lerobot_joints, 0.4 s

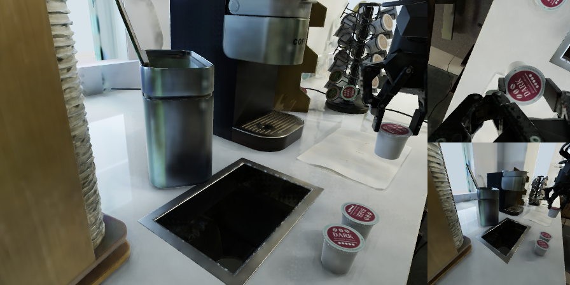R joints -5 -32 1 -154 -6 123 76, 363 -46 148, 0 -9 -100, 98 21 -2, 49. Camera 427 454 297, 41 -81 -42, -89 -46 4
{"j1.pos": -5.3, "j2.pos": -32.0, "j3.pos": 1.2, "j4.pos": -153.6, "j5.pos": -6.3, "j6.pos": 123.0, "j7.pos": 76.4, "grip.pos": 55}

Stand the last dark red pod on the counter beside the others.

{"j1.pos": -2.2, "j2.pos": -22.8, "j3.pos": 1.9, "j4.pos": -157.6, "j5.pos": -0.2, "j6.pos": 135.9, "j7.pos": 79.3, "grip.pos": 44}
